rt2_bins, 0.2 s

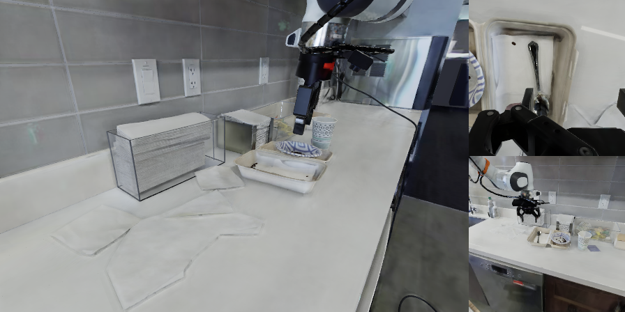R 561 10 172, 9 3 -100, -43 90 -1, 88. Camera 231 483 329, 72 -59 -38, -63 -78 1

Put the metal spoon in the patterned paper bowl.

0 138 122 122 130 125 136 1
